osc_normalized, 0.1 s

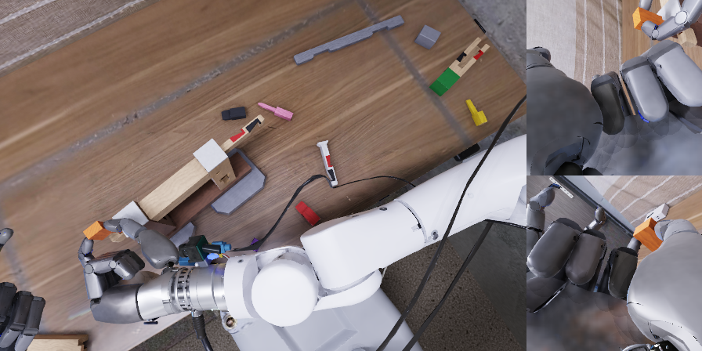R 532 190 278, 96 19 -18, 18 -98 -9, 21, tips -21 -149 233, -17 -174 233, -4 -138 138, 19 -142 130, 32 -145 124. L 552 264 361, 50 -85 15, 46 12 -88, 62, tips -56 133 232, -54 204 232, -18 138 131, 4 142 127, 22 145 123. Camera 386 2 768, 18 -11 -98, -54 -84 0

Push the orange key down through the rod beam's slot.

[0.001, 0.000, -0.015, 0.000, 0.000, 0.000, 1.00, 0.000, 0.000, 0.000, 0.000, 0.000, 0.000, 0.000, 0.000, 0.000, 0.000, 0.000, 0.000, 0.000, 0.000, 0.000, 0.000, 0.000, 0.000, 0.000, 0.000, 0.000, -0.37, 0.000, 0.000, 0.000, 0.000, 0.000, 0.000, 0.000, 0.000, 0.000, 0.000, 0.000, 0.000, 0.000, 0.000, 0.000]
